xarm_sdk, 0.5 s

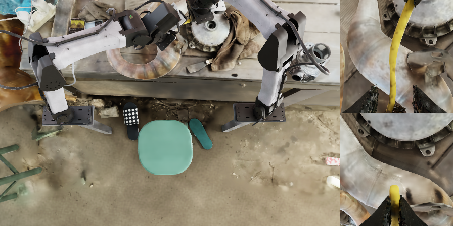R 330 -118 166, 13 21 -97, -92 -34 -20, 9. L 270 -20 179, 52 -30 -80, -73 -64 -24, 36. Camera -168 -30 904, 19 0 -98, -1 -100 -1
right.set_servo_cartesian([330.3, -117.5, 166.0, -168.2, 8.5, -68.0])
right.set_gripper_position(85)
left.set_servo_cartesian([270.2, -20.5, 178.6, -163.3, -33.5, -58.4])
left.set_gripper_position(329)

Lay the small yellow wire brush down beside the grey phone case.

right.set_gripper_position(0)
left.set_servo_cartesian([285.5, -33.6, 167.7, -164.3, -34.8, -57.8])
left.set_gripper_position(326)
